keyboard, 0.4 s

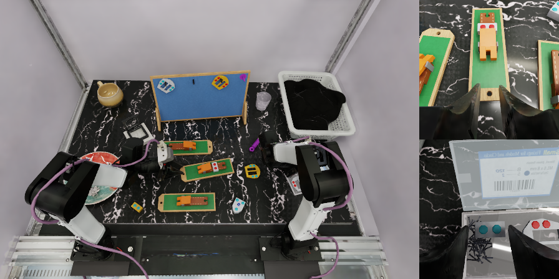R 365 864 435, 85 47 22, 24 1 -97, 49. L -93 831 396, 94 30 18, 19 1 -98, 22. Camera 889, 2 84 54, 100 -2 0

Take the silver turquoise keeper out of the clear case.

R> d1 f1 s1 x1 L> x1
